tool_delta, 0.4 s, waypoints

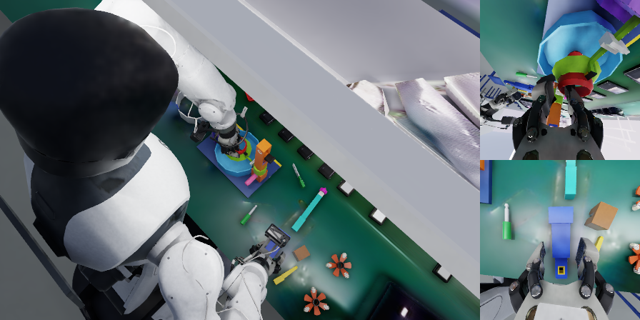R 101 1081 90, 38 80 46, 78 -1 -63, 63. L -20 1023 411, 17 96 -21, 39 13 91, 17. Camera 1131, 0 94 35, 100 0 0

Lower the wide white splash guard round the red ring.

R500500500500500500501 L509494466497499496510
